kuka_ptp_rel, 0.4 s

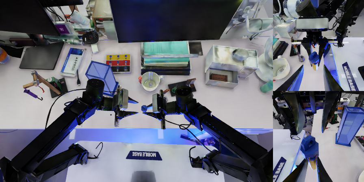R joints 35 77 41 7 -53 -25, 203 1 170, -3 95 -31, 100 4 0, 17. L joints -25 68 48 -18 54 34, 201 43 220, 2 -94 -35, -100 -2 0, 39. Camera 7 5 866, 38 5 -92, 5 -100 -4

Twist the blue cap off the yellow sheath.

R: PTP_REL {A1 0.10, A2 0.09, A3 -0.03, A4 0.11, A5 0.09, A6 0.06}
R: GRIP(0.0)
L: PTP_REL {A1 -1.20, A2 0.15, A3 -0.96, A4 3.13, A5 -1.21, A6 -1.77}
L: GRIP(40.4)
